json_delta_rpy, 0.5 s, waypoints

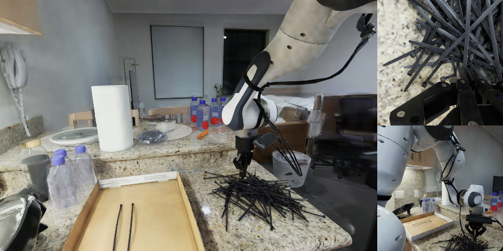R 542 -99 37, 0 0 -100, -35 94 0, 6. Camera 21 402 426, 87 -43 -25, -44 -90 -2

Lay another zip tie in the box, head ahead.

{"arm": {"position": {"x": -1.2, "y": 0.8, "z": 79.4}, "rotation": {"roll": -0.1, "pitch": 0.2, "yaw": -0.1}, "grip": 0.00}}
